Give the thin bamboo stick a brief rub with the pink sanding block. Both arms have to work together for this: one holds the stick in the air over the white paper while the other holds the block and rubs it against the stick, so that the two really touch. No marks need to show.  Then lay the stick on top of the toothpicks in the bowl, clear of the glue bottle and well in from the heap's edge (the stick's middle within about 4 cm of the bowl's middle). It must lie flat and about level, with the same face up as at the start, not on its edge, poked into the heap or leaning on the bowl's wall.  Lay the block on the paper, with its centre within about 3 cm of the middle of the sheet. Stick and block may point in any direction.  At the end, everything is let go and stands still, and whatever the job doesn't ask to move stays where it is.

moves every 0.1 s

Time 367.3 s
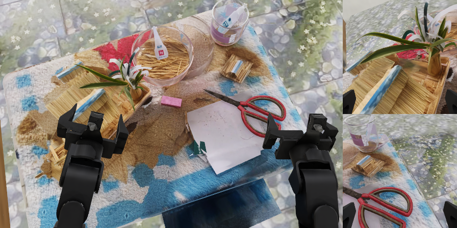C570 R565676314501539592600501499099e575672194 L453674317504536593595529485099e428670198

R485502503498493498463
R468505505495485497462
R475502506497488497476
R478502508497489497500
R470508506495485497500
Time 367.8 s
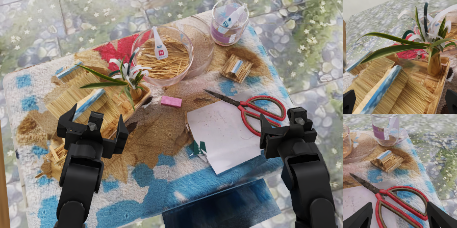C570 R553677316486545588598497517061e578671199 L453674317504536593595529485099e428670198

R476506506496488498500
R478505506496488497500
R470508506495484496500
R476506506496489497500
R477505506496489498500
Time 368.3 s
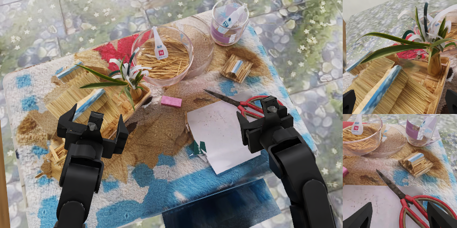C570 R542678319472550582593494536061e581670208 L453674317504536593595529485099e428670198

R469508504494484497500
R477507505496488497500
R479504508497489497500
R472509505494485496500
R477508504496489497500
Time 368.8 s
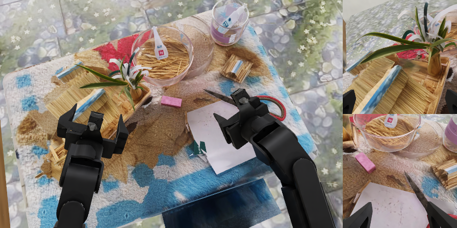C570 R528681321456558568581493558061e582668219 L453674317504536593595529485099e428670198

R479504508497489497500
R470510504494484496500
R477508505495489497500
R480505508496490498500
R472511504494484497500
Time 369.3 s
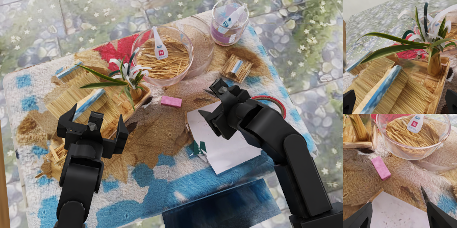C570 R516683324446565554566493575061e582664233 L453674317504536593595529485099e428670198

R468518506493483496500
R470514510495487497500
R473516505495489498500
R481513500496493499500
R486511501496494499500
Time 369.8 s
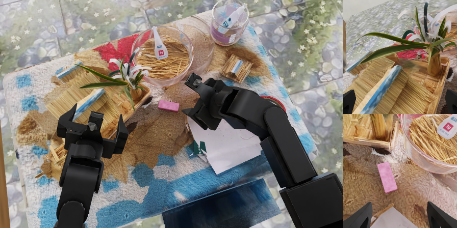C570 R506689328441571538550495586061e578658246 L453674317504536593595529485099e428670198

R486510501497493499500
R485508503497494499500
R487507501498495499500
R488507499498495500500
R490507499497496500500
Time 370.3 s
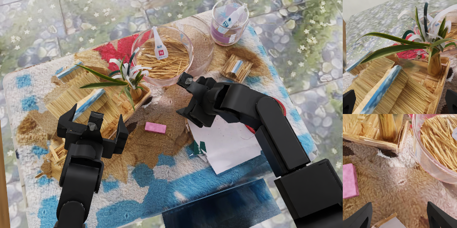C570 R502692329439573531543497590061e576655252 L453674317504536593595529485099e428670198

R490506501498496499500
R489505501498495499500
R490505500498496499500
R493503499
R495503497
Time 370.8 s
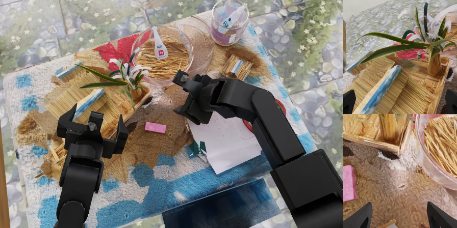C570 R501693331439574528539498592061e574653256 L453674317504536593595529485099e428670198

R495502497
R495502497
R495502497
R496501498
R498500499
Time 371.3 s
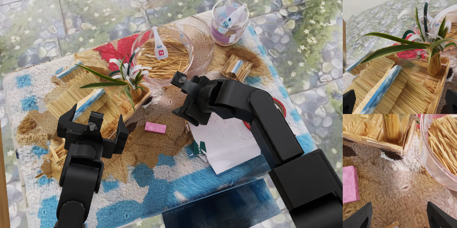C570 R500694330438574526538499592061e574653256 L453674317504536593595529485099e428670198

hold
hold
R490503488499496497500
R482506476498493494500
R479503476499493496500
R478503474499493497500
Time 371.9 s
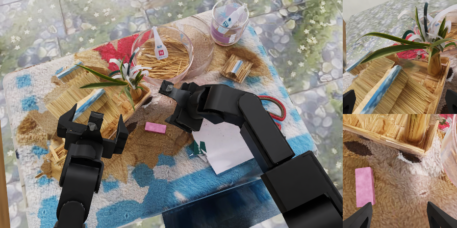C570 R494696324442579520532499595061e571654256 L453674317504536593595529485099e428670198

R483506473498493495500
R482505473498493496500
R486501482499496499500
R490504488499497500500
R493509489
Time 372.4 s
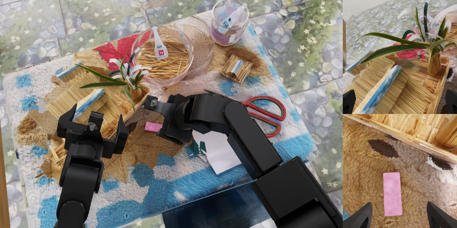C570 R488698316445583514524499597061e567655254 L453674317504536593595529485099e428670198

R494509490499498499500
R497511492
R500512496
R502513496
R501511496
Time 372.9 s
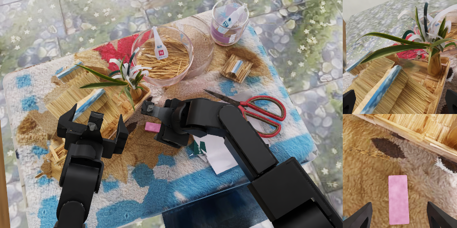C570 R487701315446583513522499598061e566655254 L453674317504536593595529485099e428670198

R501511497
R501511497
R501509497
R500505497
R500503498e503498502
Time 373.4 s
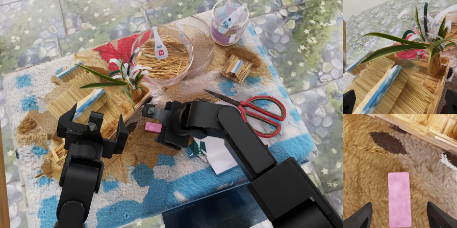C570 R487704314446583513522499598061e566655255 L453674317504536593595529485099e428670198

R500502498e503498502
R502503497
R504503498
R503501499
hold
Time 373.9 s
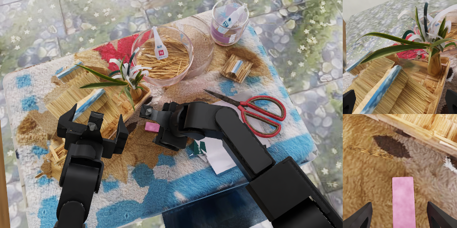C570 R486704314445583513521499598061e566655255 L453674317504536593595529485099e428670198

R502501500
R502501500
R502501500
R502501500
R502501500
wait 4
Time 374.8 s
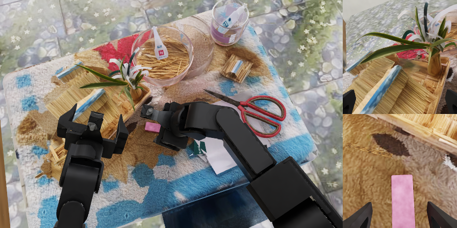C570 R486704314446583513522499598061e567655255 L453674317504536593595529485099e428670198

R500500500500500500460 L500500500500500500460
R500500500500500500460 L500500500500500500460
R500500500500500500460 L500500500500500500460
R500500500500500500473 L500500500500500500469
R500500500500500500483 L500500500500500500484
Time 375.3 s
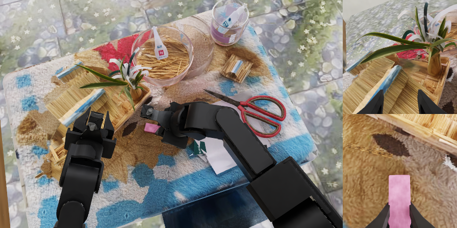C570 R486704314445583513522499598019e567655255 L453674317504536593595529485034e428670198

R500500500500500500483
R500500500500500500483
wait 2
R509488498
R518476496500499501490
R516478499
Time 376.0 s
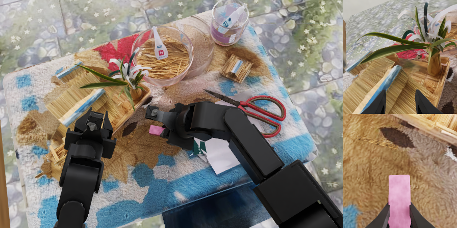C570 R491701312446584511521501598019e571655254 L453674317504536593595529485032e428670198

R521484507503498504490 L503505497495501500500
R525487508502494507490 L506511493490502500500
R539490514501494506490 L507510492489503499500
R531491516501498504490 L504503495494502499500
R528491517501498504490 L503502497495502500500
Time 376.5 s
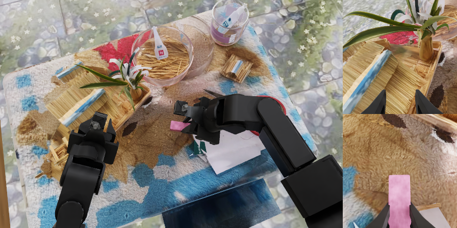C570 R503697313437577506511501599019e582651254 L455680313506550587594525479032e428670199

R528492510501494506490 L506507494491503500500
R541495516501495505490 L507508494489504500500
R534497516 L504502497494503500500
R530498513500498501490 L503501498495502500500
R528495509500494505490 L505507494491503500500
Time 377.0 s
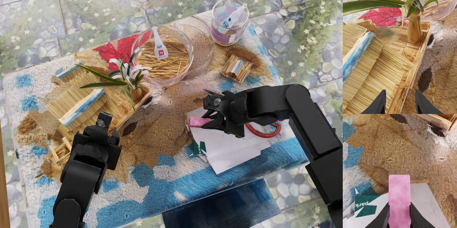C570 R515694315427569499500502600019e590644258 L458685309510564576594520471032e427669200

R539495515501494504490 L507508495490503500500
R534496516 L504504498494502500500
R530497512500497501490 L504505497493502499500
R527495507500494506490e511465521 L505511493489503499500
R537497511500494502490e511458524 L505511495490503500500
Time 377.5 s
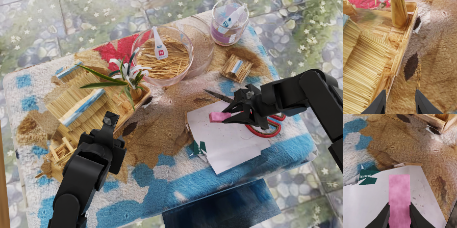C570 R530692318421560491489500599019e596632265 L461689306514576564592513464032e427669203

R537498513501496498490 L503508498493502501500
R517500508 L505512495489503500500
R502501502 L508516491485504499500
R499502501 L504512497490503500500
R498501501 L503511502493502500500
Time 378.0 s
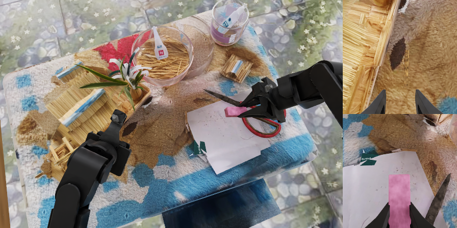C570 R537691321421561490488500599019e599625269 L463694303517586548591506458032e427669207

R498501502 L503513503494501500500
R497500502 L504513504495501500500
L504511502495502500500
Re501494503 L504509502495502499500
Re501493503 L503508504496501499500
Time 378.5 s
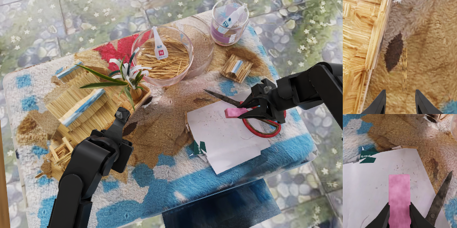C570 R537692321422562491488500599019e598625269 L464699303518589541590503456032e427669211

R501498500 L502508503496501500500
R500496503 L504509502496501500500e495497510
R499498502 L504506502e495497508
R499498501 L501503501
R500498501 L497501501
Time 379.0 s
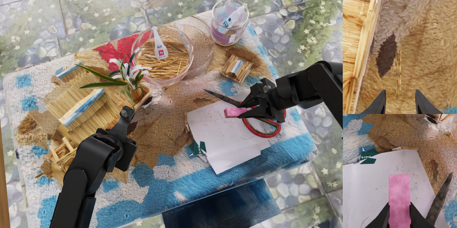C570 R537692321422562490487500599019e598624270 L466702304518591537589500454032e427668214

L497501502
L497501502
L497501501
L498500501
hold
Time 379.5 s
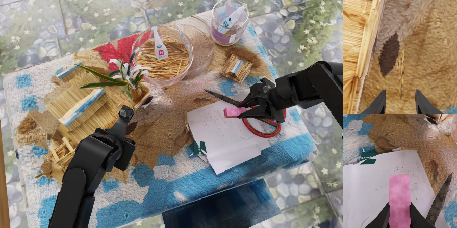C570 R536692321422562490487500599019e598624270 L465702304518591537589501455032e426668214

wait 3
L501504500
L502507500
L501509500
L501506500
L501506500
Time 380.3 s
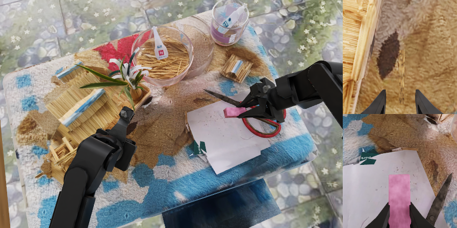C570 R536692321422562490487500599019e598624270 L465705304519591536589500455032e426668214

L502507500
L502509500
L502510499
L502510497
L501510496
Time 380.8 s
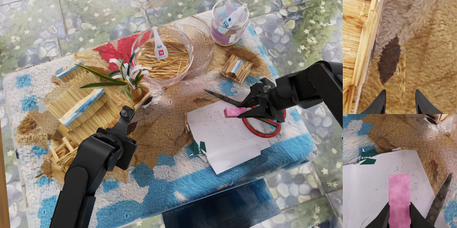C570 R537692321422562490487500599019e598623270 L466705306519590538589501454032e426668214

L500510496
L500510496
L500510496
L501510496
L501510496
L501510496
L500510496
L500510496
L500510496
L501510496
L501510496
L500507497498500501468
L500504498498500501468
L499504499498499500482
L500504499
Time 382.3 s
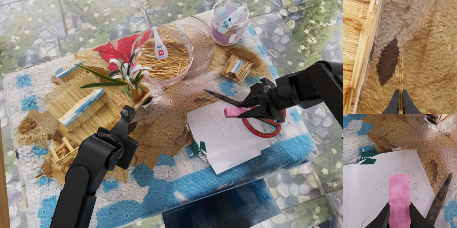C570 R537692321422562490487500599019e598623270 L466705306519590538589501454004e426668215

L503492498500501499500
L506479498501502499500
L520477499505506496496
L534479501509510493496
L527489499506507495496
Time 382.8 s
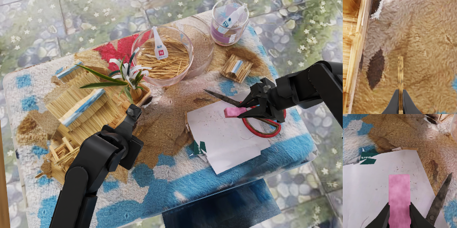C570 R537692321422562490487500599019e598623270 L472699305526588540585499447004e426668215

L530494497504508495496
L539494498506510494496e506502503
L540495497506509494496
L540494497506509494496
L540493498506510494496
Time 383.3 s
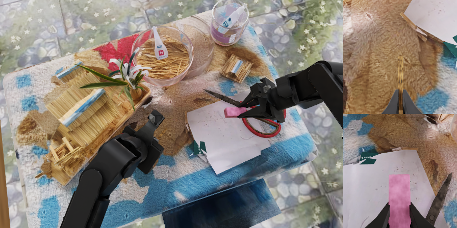C570 R537692321422562490487500599019e598623270 L487697304540581543576498435004e428668217

L538494498505509494496
L537496500505509494496
L539497499506510495496
L536498498505508496496
L538496498505509494496
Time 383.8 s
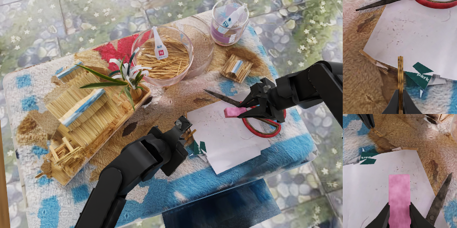C570 R537692321422562490487500599019e598623270 L503695304553573543565498424004e432669220

L537497499506509494496
L534498501505508496496
L522499499502505498496
L517499504501503499496
L516498508502502499496
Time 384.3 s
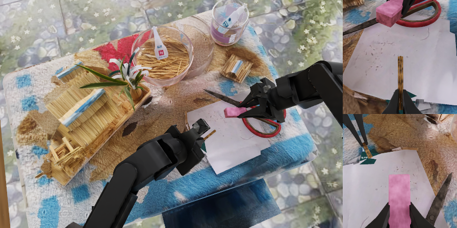C570 R537692321422562490487500599019e598623270 L515694304562567541556499417004e436669224

L518498509502502498496
L517498506501502498496
L513501504500502499496
L512500504
L512498504501502499496
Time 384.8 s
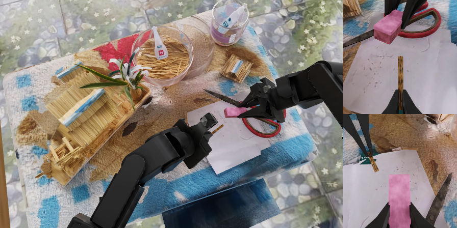C570 R537692321422562490487500599019e598623270 L520694308565565541554499416004e439668229

L512498504
L511499504502501500496
L510499503
L509498500
L507498500
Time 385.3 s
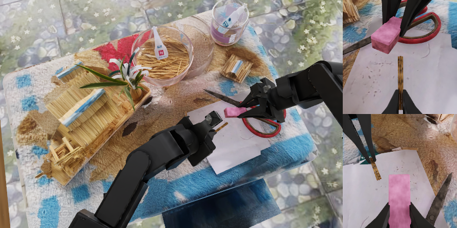C570 R537692321422562490487500599019e598623270 L522694309565564541553500415004e440668231

L506498499
L506498499
L506497499
L506497499
L505498499
L502499500
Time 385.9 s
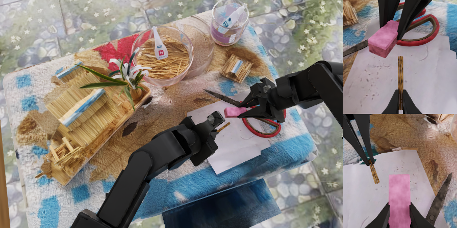C570 R537692321422562490487500599019e598624270 L523694309565564541552501415004e441668231

hold
hold
R499501494
R499502488
R499501485
R499504483
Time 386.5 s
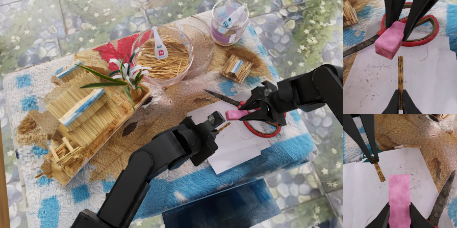C570 R537692319423563491488499599019e601625267 L523694309565564541552501415004e441668231

R495501489
R492498494
R488498495
R487499494e499500500
R494501495e501497502
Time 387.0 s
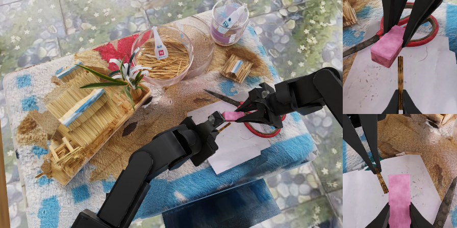C570 R535691318421561492490499599019e602626266 L524694309566564541552501415004e441668231

R505507495
R512506499
R513507499
R506505499
R498503497
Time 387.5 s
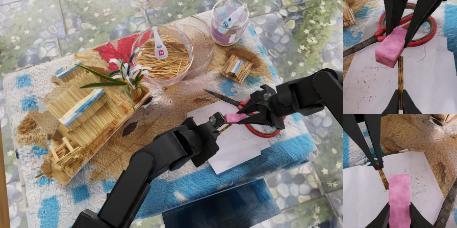C570 R536692317422562491488499599019e602625266 L524694308566564540552501414004e441668231

R492500497
R489497497
R493500496
R498502496
R502505496e501496502
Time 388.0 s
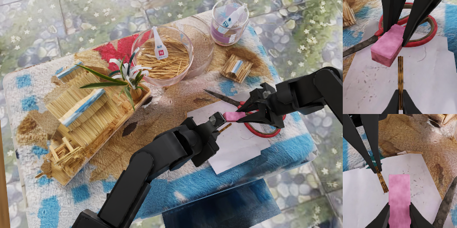C570 R535691317422562491488499599019e602625266 L524694308566564540552501414004e441668231

R502506497e501495502
R506505497
R508503499
R508505499
R507505499
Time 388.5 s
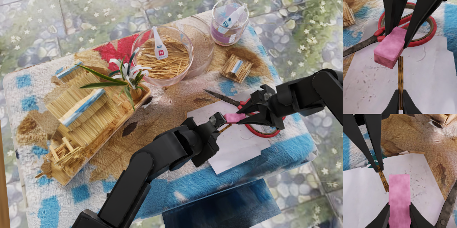C570 R536691317421560491487499599019e602623267 L524694308566564540552501414004e441668231

R505505499
R505505499
R505505499
R505505498
R503503498
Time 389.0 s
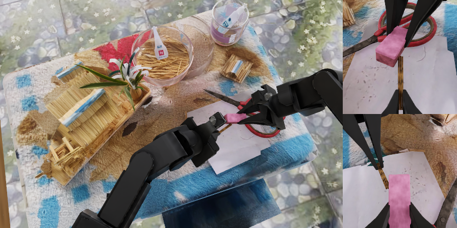C570 R536692317421561491488499599019e602623267 L524694308566564540552501414004e441668231

R502503498
R502502499
R501501499
R501502499
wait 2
R500500502 L487493500499500501496
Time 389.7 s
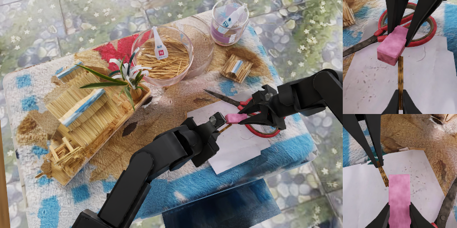C570 R537692317422561491487499599019e603623267 L524694308566564539551500414004e441668231

R499500506 L473486500498500502496
R498500507 L471483502499499502496
R494498506501501498490 L474488516498498505496
R490497502502501497490 L485490524496499506496
R484494500502501500490 L486488534496499507496
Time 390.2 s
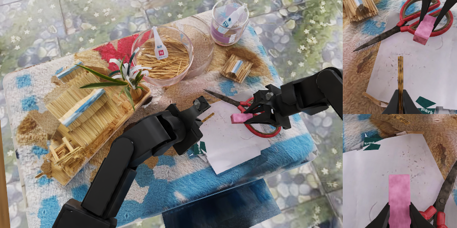C570 R541695318427568492490501599019e603623267 L512687315559571538554501416004e436665236

R484496497502500499490 L485493534494498507496
R485498495501500498490 L485498531493498508496
R485496496501501499490 L486498529493498507496
R486496497502501499490 L488497530493499506496
R488497496502501498490e502502497 L488499531493499507496
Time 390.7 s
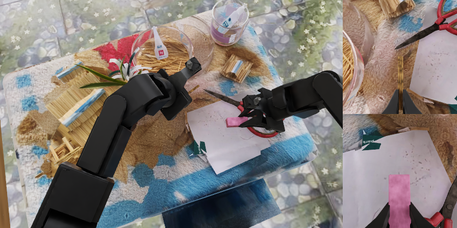C570 R538697316434575494491501600019e603626265 L504684330548581534557501418004e437657251

R489496496501501498490e502501498 L487501531493498507496
R494499495501499496490 L487503530494499506496
R490496497502500498490 L488507528494500505496
R490497496502501498490 L488508526494499505496
R490497495 L493508515495499504496
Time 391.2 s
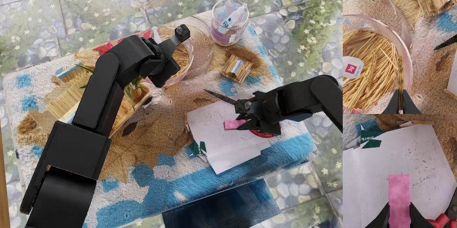C570 R537698315441581496493500600019e604626264 L495683347538588529560501420004e438645266

R491497497500500501490 L496509511496500503496
R492496500501501500490 L497510510497501503496
R491495500501501500490 L495510511496500503496
R490495498 L497505510497500503496
R491496499501500502490 L499505507497501503496
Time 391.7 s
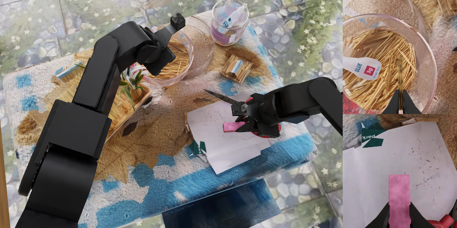C570 R537699314444583496494500600019e604627263 L492684355533590527561501421004e440637274

R492496500501501501490 L501507503497501502496
R492496499 L500507503
R491495499 L499506503
R492495500501500501490 L499505503498501502496
R494497500 L500505503498501502496
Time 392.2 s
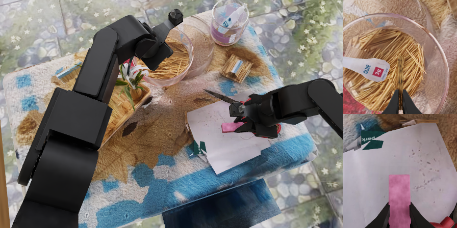C570 R536698313445584497495500600019e604628263 L490685358532591525562500421004e441632277

R495498500 L503504500
R497499499 L503505497
R497500499 L504505496
R498499500 L503505496
R499500500 L503505496
